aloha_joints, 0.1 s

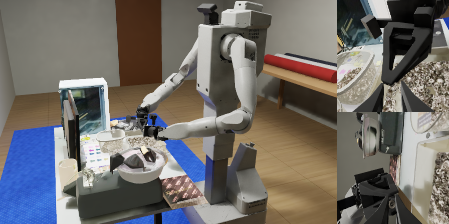R joints -18 -38 48 86 -108 -36 14, 538 -21 146, 28 94 -20, 7 -23 -97, 9. L joints 18 37 -50 -87 19 -16 32, 533 1 141, 29 -94 -20, -93 -23 -27, 21. Torso joints -206. Base. Camera 985 1687 893, -32 -88 -34, -94 34 0
[0.322, 0.649, -0.871, -1.513, 0.324, -0.272, 0.559, 0.23, -0.320, -0.665, 0.835, 1.504, -1.883, -0.634, 0.252, 0.10, -0.206, 0.000, 0.000, 0.000]

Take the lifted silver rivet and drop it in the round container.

[0.322, 0.649, -0.871, -1.513, 0.324, -0.271, 0.560, 0.04, -0.320, -0.665, 0.834, 1.504, -1.884, -0.633, 0.252, 0.05, -0.206, 0.000, 0.000, 0.001]
